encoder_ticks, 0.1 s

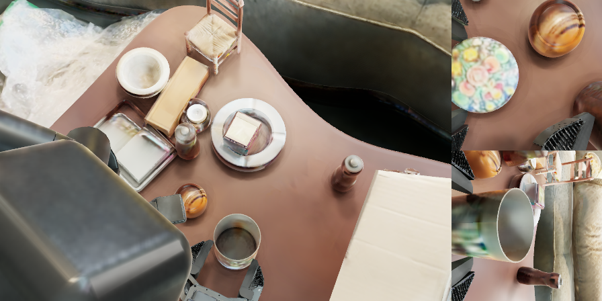R joints 10 -17 63 -68 -13 -34 -52, 259 -44 54, 94 8 -34, 9 -100 0, 81. L joints -42 45 -95 -108 81 49 40, 189 133 12, 7 -9 -99, -77 -64 0, 82. Camera 86 -119 1135, 30 16 -94, 48 -88 0
2162,1854,2770,1274,1895,1662,1462,81,1570,2556,966,819,2968,2608,2499,82

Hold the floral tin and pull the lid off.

2162,1851,2769,1269,1892,1670,1461,65,1581,2550,975,830,2955,2610,2491,65
